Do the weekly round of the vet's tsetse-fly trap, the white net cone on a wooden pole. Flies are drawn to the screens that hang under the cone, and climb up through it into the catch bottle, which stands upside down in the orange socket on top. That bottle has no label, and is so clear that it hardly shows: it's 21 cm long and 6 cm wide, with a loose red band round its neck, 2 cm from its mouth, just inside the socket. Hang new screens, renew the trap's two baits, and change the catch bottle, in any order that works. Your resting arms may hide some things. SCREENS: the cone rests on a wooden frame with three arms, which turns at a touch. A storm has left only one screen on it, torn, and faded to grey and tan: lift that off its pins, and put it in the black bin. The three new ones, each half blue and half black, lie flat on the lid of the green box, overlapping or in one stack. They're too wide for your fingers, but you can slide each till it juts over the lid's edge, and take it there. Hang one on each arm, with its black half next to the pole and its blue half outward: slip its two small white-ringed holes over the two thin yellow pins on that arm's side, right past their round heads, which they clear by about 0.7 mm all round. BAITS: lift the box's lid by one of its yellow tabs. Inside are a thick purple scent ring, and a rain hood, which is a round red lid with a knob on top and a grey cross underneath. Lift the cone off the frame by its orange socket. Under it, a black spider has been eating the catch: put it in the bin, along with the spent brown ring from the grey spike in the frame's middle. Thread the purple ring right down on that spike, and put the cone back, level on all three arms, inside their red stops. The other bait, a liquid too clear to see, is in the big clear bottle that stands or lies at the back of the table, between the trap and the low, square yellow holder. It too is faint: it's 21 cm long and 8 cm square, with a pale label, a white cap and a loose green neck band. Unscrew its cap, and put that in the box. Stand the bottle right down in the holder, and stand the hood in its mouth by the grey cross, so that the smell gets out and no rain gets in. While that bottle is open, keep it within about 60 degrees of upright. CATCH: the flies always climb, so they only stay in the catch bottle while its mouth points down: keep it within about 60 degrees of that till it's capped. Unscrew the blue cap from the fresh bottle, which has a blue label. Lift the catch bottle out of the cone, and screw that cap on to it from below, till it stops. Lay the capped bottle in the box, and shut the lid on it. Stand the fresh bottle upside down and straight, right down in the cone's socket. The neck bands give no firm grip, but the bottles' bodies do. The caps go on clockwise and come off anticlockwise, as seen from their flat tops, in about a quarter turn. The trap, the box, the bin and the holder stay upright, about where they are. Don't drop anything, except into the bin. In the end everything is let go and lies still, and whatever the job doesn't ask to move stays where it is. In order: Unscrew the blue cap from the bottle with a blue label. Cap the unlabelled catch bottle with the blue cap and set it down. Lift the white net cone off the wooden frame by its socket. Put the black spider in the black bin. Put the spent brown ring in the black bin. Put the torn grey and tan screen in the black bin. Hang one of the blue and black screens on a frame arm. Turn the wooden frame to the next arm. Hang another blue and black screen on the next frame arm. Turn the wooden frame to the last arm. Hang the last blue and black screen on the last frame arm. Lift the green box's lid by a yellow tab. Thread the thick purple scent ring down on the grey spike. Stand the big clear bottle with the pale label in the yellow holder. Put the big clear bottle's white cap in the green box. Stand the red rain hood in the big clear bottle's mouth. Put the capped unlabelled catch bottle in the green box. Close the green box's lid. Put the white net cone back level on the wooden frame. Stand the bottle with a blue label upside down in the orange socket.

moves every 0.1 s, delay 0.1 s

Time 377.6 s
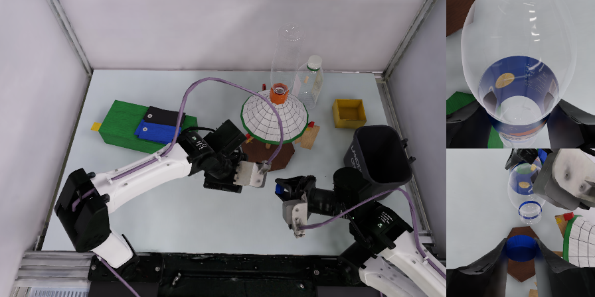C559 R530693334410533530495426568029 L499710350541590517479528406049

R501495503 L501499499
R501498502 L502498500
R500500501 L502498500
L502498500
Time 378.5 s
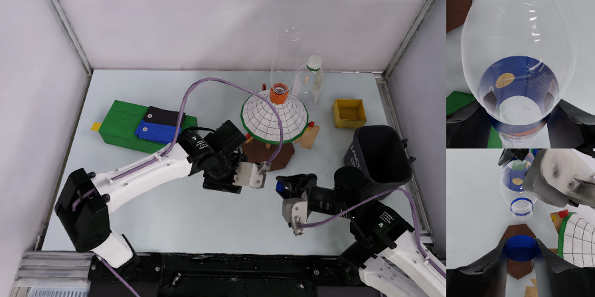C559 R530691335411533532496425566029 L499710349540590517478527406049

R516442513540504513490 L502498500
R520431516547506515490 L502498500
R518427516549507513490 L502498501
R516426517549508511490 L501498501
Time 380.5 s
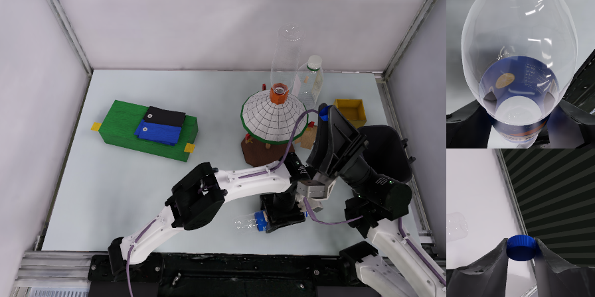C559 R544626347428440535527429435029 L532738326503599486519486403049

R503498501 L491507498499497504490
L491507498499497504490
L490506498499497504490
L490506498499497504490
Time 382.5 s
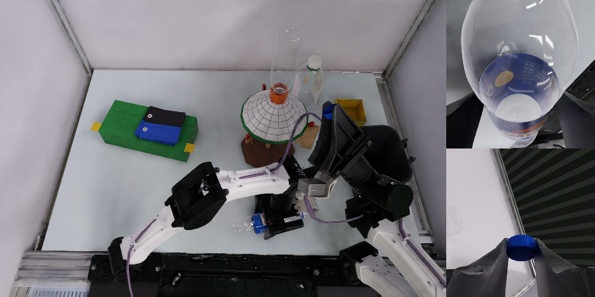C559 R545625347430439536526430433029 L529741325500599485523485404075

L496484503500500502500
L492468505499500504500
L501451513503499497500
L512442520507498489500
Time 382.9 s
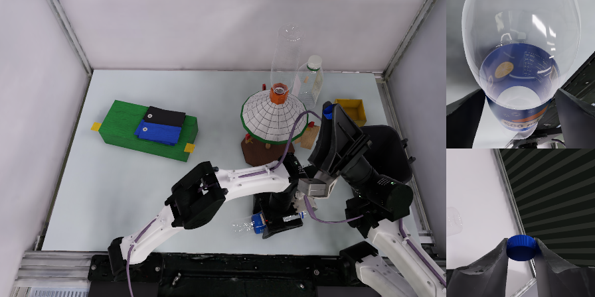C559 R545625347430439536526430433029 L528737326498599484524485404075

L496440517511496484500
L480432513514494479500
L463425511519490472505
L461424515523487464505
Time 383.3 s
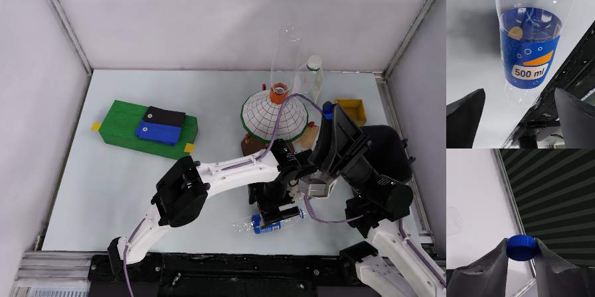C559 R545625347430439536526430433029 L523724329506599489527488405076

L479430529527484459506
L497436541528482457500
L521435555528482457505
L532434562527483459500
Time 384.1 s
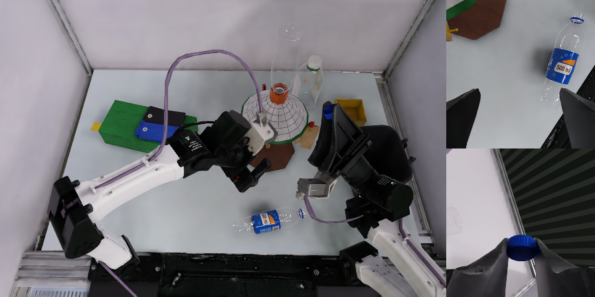C559 R545625347430439536526430433029 L517690350561570537552500415086

L536394566531488460500
L532385567533488458500
L524392564532488461500
L518402560531489463500
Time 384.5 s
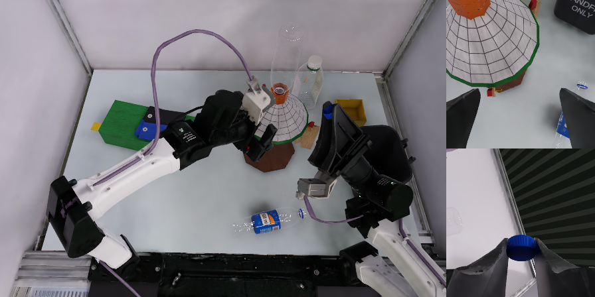C559 R545625347430439536526430433029 L525671368572540557561501421086

L512419548526490470500
L507430537522492475500
L504443523517494481500
L503452513513496485500
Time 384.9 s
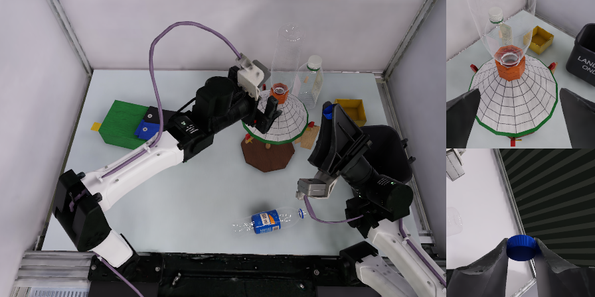C559 R545625347430439536526430433029 L528658381572514568568501427086

L502460507510498488500
L502466505508498490500
L502469505507498491500
L501470505507498492500
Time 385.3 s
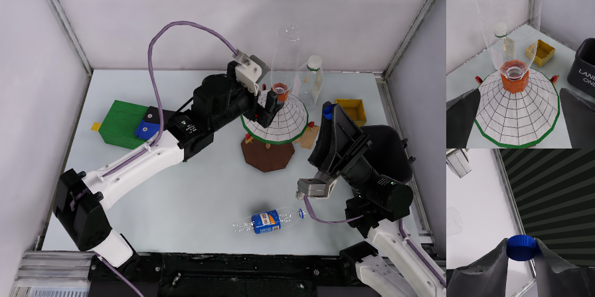C559 R545625347430439536526430433029 L529655383572508569569501428086

L501472504506499493500
L501476503505499494500
L500483502504499496500
L500493501
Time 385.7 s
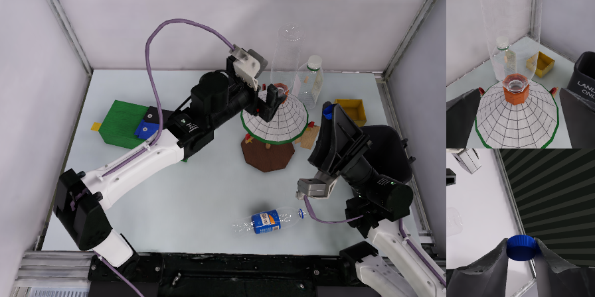C559 R545625347430439536526430433029 L529648384572500570570500428086

hold
L500503499
L501504499
L501504499
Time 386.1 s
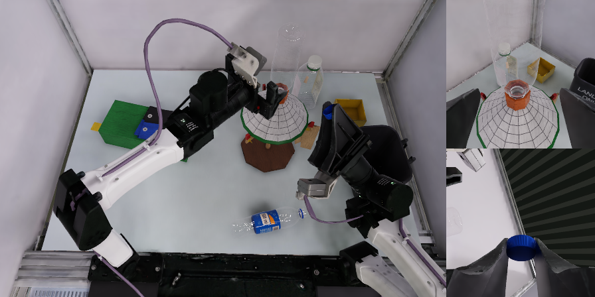C559 R545625347430439536526430433029 L529646384571498570570500429086

L501503499
L501503499
L500503499
L501503499
L501503499
L501504499
L500503500
L509502511
L519502522
L527501527
L526502527
L522499523
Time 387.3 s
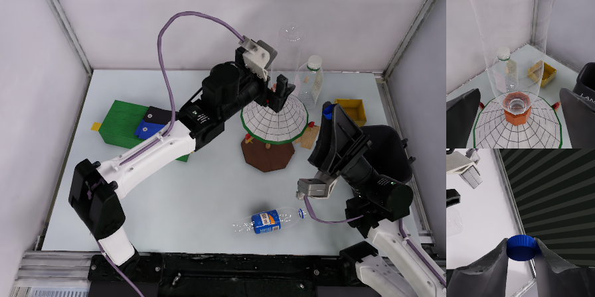C559 R545625347430439536526430433029 L536648391571499570570500429086

L520493520
L512491513
L505494506
L499497501
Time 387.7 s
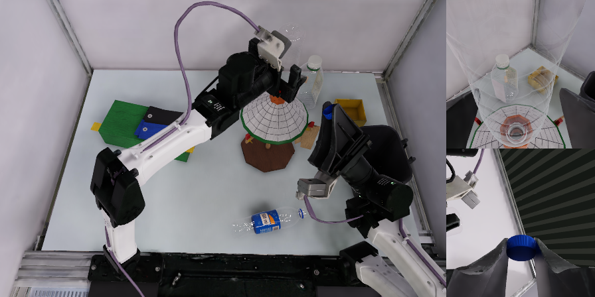C559 R545625347430439536526430433029 L542648397571499570570500429086

L498496500
L498495500
L498495500
L498495500
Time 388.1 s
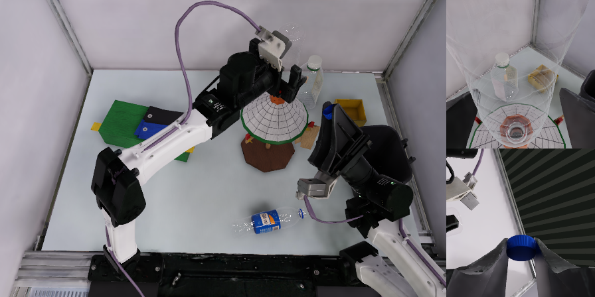C559 R545625347430439536526430433029 L542648397571500570570500429086

L498496500
L498496500
L499497499
L500497499
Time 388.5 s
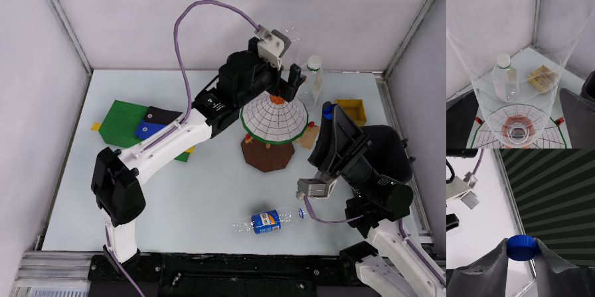C559 R545625347430439536526430433029 L542647397571499571571500429086

L500498499
L500498499
L500498499
L500498499
L500498499
L500498499
L500498499
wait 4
L500499499501500499460
L500499499501500499460
L500500499501500499460
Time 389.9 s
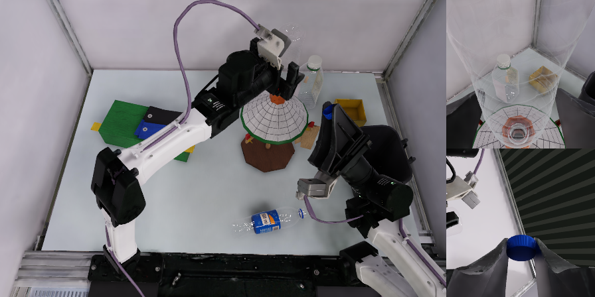C559 R545625347430439536526430433029 L542647397571499571571500429065

L500500499500500499460
L500500499500500499460
L500500499500500499460
hold
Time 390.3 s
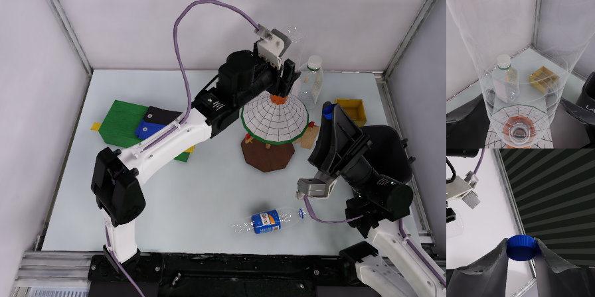C559 R545625347430439536526430433029 L542647397571499571571500429054

hold
hold
hold
hold
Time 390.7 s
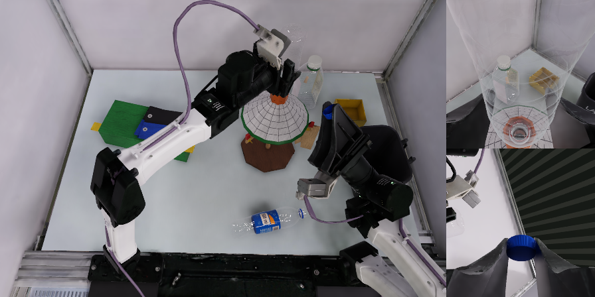C559 R545625347430439536526430433029 L542647397571498571571500429054

hold
L499496500498500502490
L499491499497500504490
L499480498497500503490
L500469499
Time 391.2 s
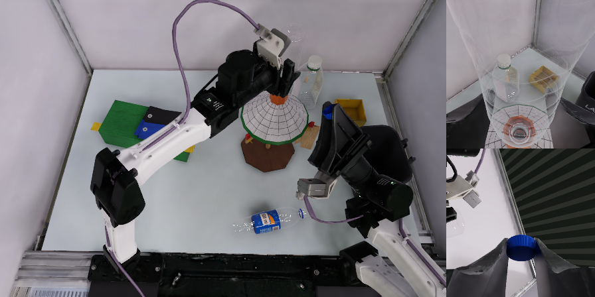C559 R545625347430439536526430433029 L541645397571499571571500429054

L502470501499500501490
L504477504499500501490
L507500506497500504490
L508517508495500506490
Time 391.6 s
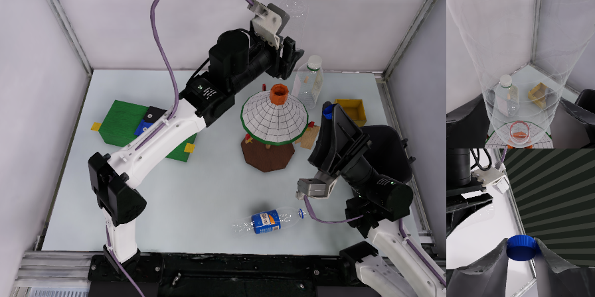C559 R545625347430439536526430433029 L539627395570491571571500429054

L499520502485505498490
L489511496478511488490
L472489493474509480490
L454469491472506477490
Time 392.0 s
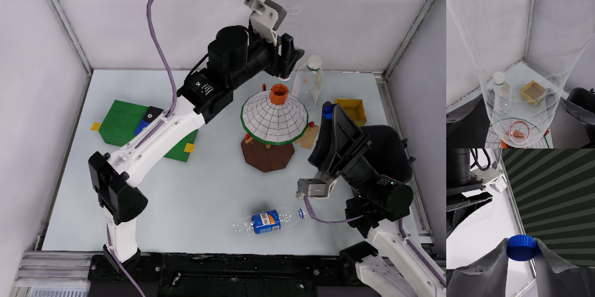C559 R545625347430439536526430433029 L538628395573495569568489427054

R494492506501503502490 L448445482475502475490
R488484512502507503490 L448433473478500474490
R469477518501506503490 L451430461480499473490
R455474521500506503490 L452436455481499473490
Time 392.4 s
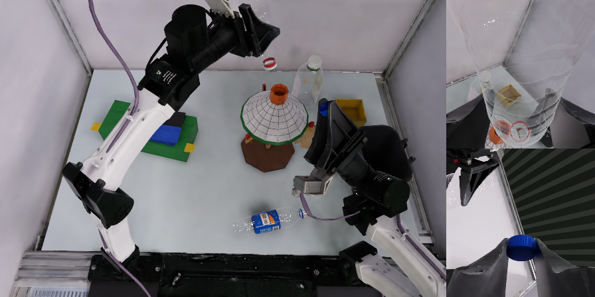C559 R541622349430438535527431433029 L521611393570490571562459433054

R446479517500504502490 L456451448481501474490
R444483512499504501490 L459461445482501475490
R456489506499504501490 L469480453484502481490
R469488498501504502490 L478496465486502486490
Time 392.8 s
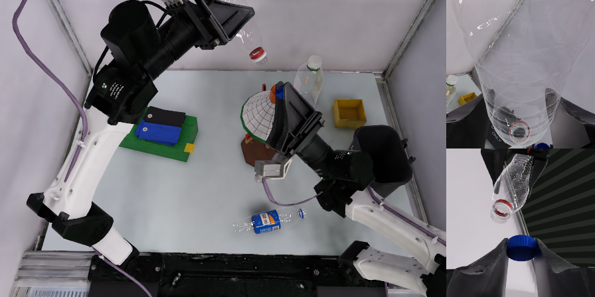C559 R520619355427441535528428436029 L505589374567478571546437437054

R489487496502504503490 L493511489488501493490
R500490498502504503490 L505521508489500499490
R506492498502504503490 L511520517491499501490
R506492498502503503490 L512520519492499502490
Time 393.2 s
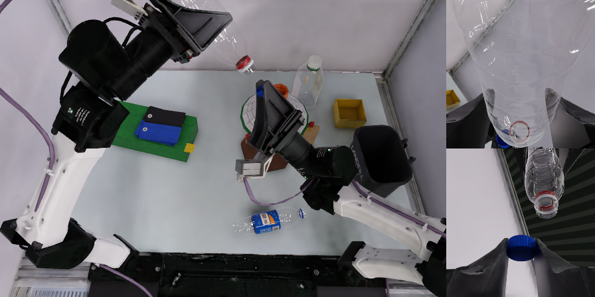C559 R513618355427442536526428436029 L498584364566475571537429440054

R506492497502502503490 L511519518493499503490
R505492497502501503490 L511519517494499503490
R504492496502501503490 L510517515494499503490
R504492496502501502490 L506512509496499502490
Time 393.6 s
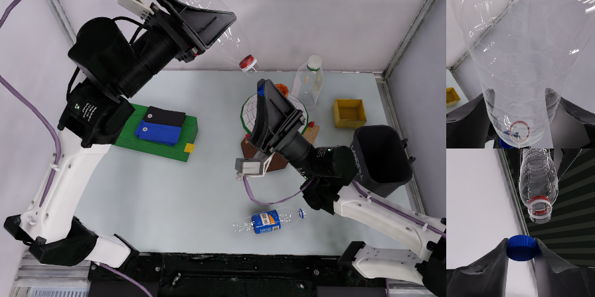C559 R514618355428441537526428436029 L500587367566478572538427443054

R503494496 L502505502
R503496496 L499499498
R502497497 L498497497
R502497497 L498497497
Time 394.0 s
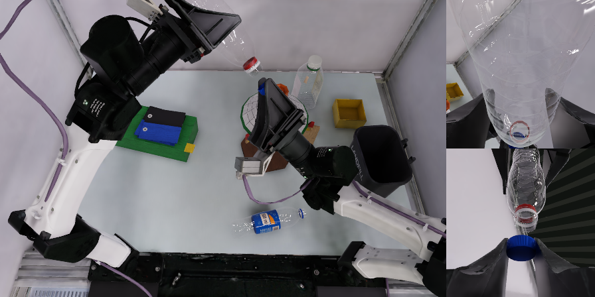C559 R514617355429440538525429435029 L502590369565481573539426446054

R502497497 L498497497
R502498498 L498497497
R502498498 L498497497
L498497497
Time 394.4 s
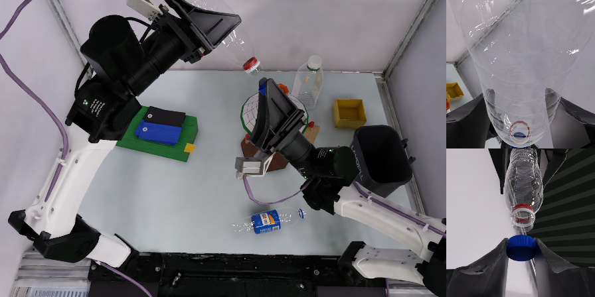C559 R514616355430440537526429434029 L502590369565481573540426446054

L498497497
L499498498
R499502501
R499502501
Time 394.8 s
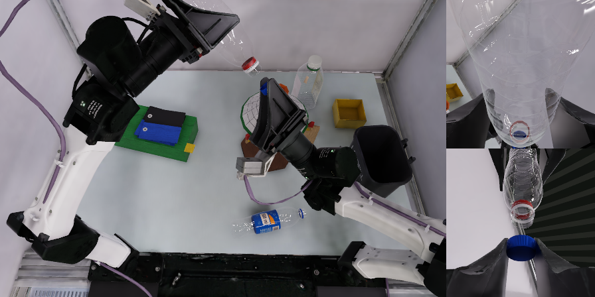C559 R515616354430439537526430434029 L501589368565481573539426446054

R499502501
R499502501
R499502501
R499502501
R494495503
R488489506500499499490
R486485507
R484489509
R485500508498498497490
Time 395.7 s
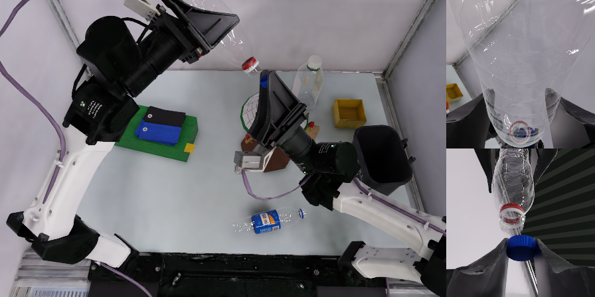C559 R514610355432436535528432432029 L501589368565481573539426446054

R487506507497499496490
R488509506497499496490
R490507505497499496490
R491507504498499497490
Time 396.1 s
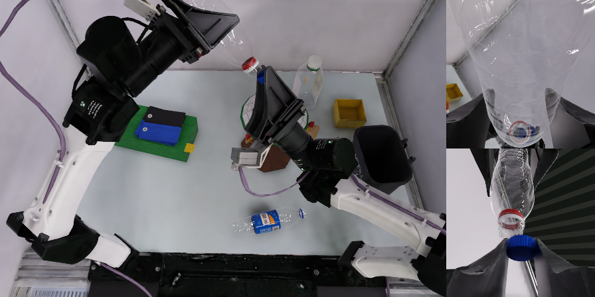C559 R513609355431436535529432432029 L501589368565481573539426446054

R491507504498499497490
R492506504498499497490
R494505503498499497490
R496502501
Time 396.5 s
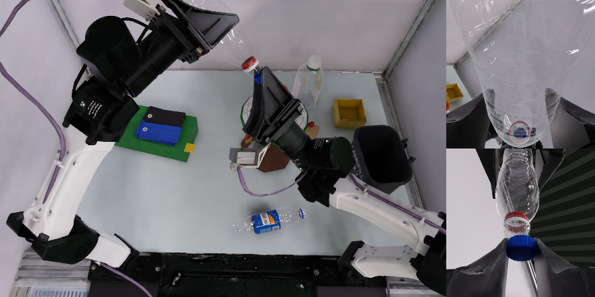C559 R512610356430438536528431434029 L501589369565480574539426446054

R497501500
hold
hold
R502499499
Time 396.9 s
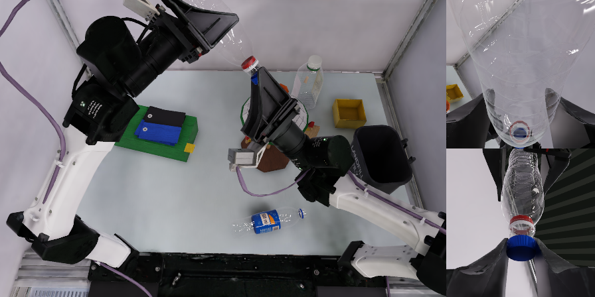C559 R510611357429440536526429435029 L501589369564480574539426446054

R502498499
R502498499
R502499499
R502499500
R502498500
R502499500
R500497501
R498495503
R496493505
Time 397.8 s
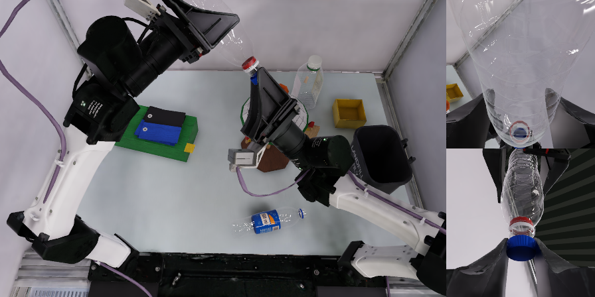C559 R510611357429440536526429435029 L501589369565481574539426446054

R494492507
R493493507
R493493506500500501490
R495496505
